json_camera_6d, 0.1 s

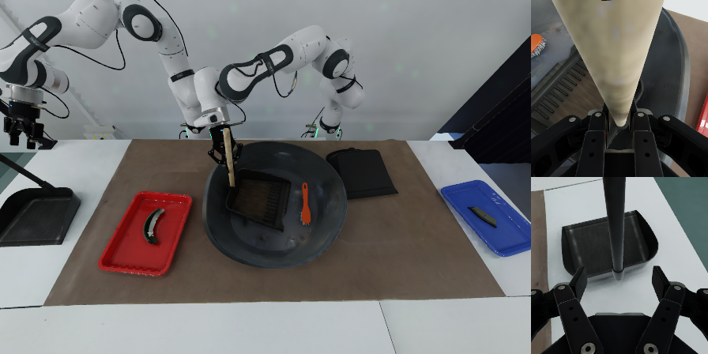R -935 -118 751, -19 98 10, -97 -20 12, 74. L -132 -31 743, 21 94 26, -93 28 -26, 21. Camera 803, 3 -58 -81
{"right": {"position": [-0.935, -0.118, 0.751], "rotation": [-0.135, 0.075, -0.988, -0.973, -0.199, 0.118], "gripper": 0.074}, "left": {"position": [-0.132, -0.031, 0.743], "rotation": [0.313, 0.185, -0.932, -0.926, 0.276, -0.256], "gripper": 0.021}}

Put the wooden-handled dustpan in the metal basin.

{"right": {"position": [-0.935, -0.118, 0.751], "rotation": [-0.134, 0.076, -0.988, -0.973, -0.199, 0.117], "gripper": 0.074}, "left": {"position": [-0.125, -0.020, 0.746], "rotation": [0.302, 0.179, -0.936, -0.928, 0.282, -0.245], "gripper": 0.000}}
